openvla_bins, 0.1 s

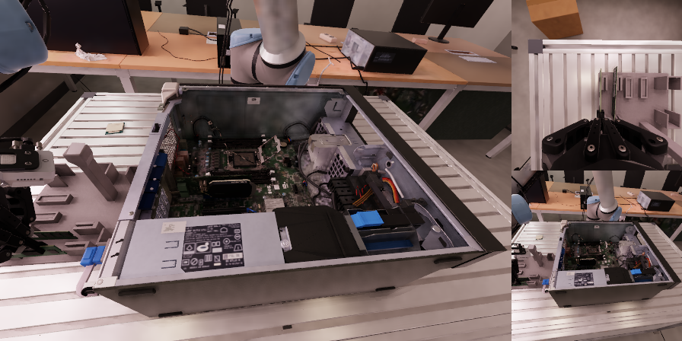R -338 115 306, -7 65 75, -9 -76 65, 2. Camera 389, 7 -67 -73

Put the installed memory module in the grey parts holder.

128 129 130 128 128 128 0
